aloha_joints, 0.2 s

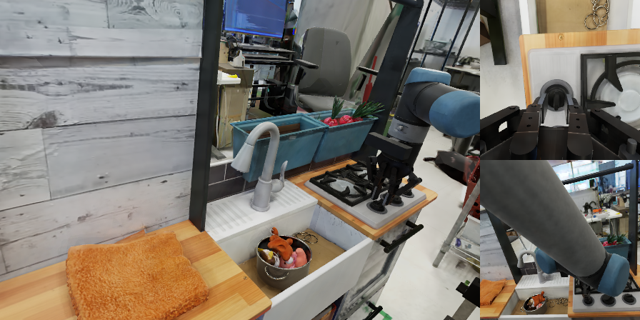R joints -218 -37 94 -147 -90 -127, 594 -300 161, -1 0 -100, 100 -3 -1, 23. Camera 321 395 509, 70 -58 -43, -58 -80 14
[-3.812, -0.639, 1.639, -2.563, -1.574, -2.208, 0.27]

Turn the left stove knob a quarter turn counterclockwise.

[-3.814, -0.641, 1.643, -2.570, -1.569, -2.276, 0.14]
